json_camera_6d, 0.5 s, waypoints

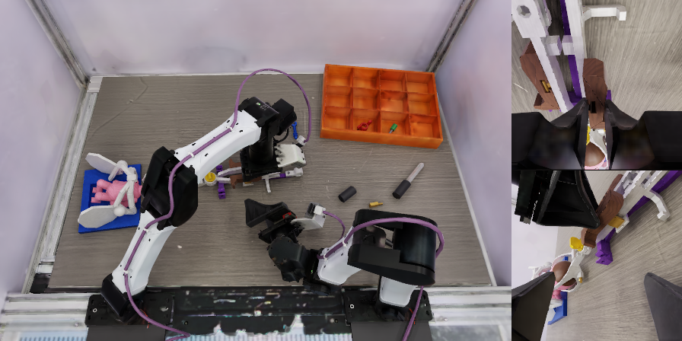R 12 96 949, -23 -76 61, 53 43 73, 89. L -19 12 1011, 3 50 87, 13 86 -50, 16. Camera 962, -2 -49 -87
{"right": {"position": [0.012, 0.096, 0.949], "rotation": [0.819, -0.488, -0.302, 0.527, 0.431, 0.733], "gripper": 0.089}, "left": {"position": [-0.019, 0.012, 1.011], "rotation": [0.991, -0.128, 0.040, 0.130, 0.857, -0.499], "gripper": 0.016}}

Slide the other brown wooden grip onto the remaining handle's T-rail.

{"right": {"position": [0.011, 0.096, 0.949], "rotation": [0.818, -0.487, -0.305, 0.530, 0.432, 0.730], "gripper": 0.089}, "left": {"position": [-0.017, 0.013, 1.013], "rotation": [0.990, -0.132, 0.043, 0.136, 0.860, -0.491], "gripper": 0.000}}
